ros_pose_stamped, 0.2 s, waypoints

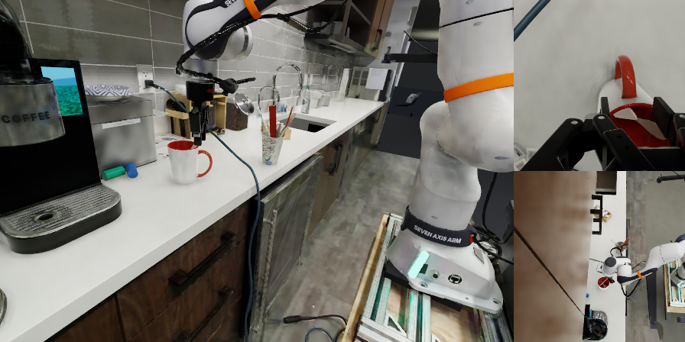R 609 116 330, 0 0 -100, -53 85 0, 46. Camera 91 629 554, 47 -78 -40, -83 -55 9
pose: {position: {x: 0.6090, y: 0.1158, z: 0.3302}, orientation: {x: 0.274, y: -0.962, z: 0.000, w: 0.001}}
gripper: {position: 0.0462}

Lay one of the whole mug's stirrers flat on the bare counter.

gripper: {position: 0.0058}
